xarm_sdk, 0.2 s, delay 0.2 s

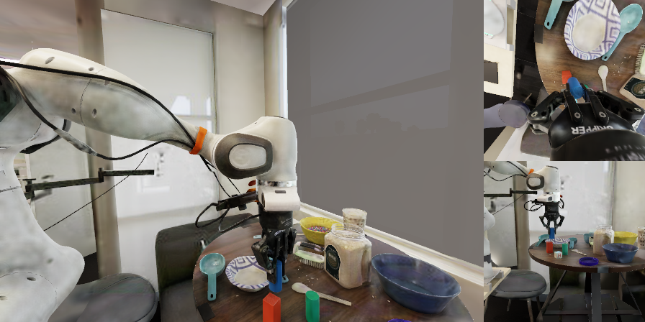R 463 -115 115, 0 0 -100, 95 31 0, 30. Camera 216 -460 400, 43 90 -7, 90 -44 -2
arm.set_servo_cartesian([462.7, -115.1, 114.9, -179.8, -0.3, 108.1])
arm.set_gripper_position(288)

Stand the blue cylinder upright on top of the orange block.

arm.set_servo_cartesian([447.7, -117.9, 102.3, -180.1, 0.0, 108.6])
arm.set_gripper_position(0)
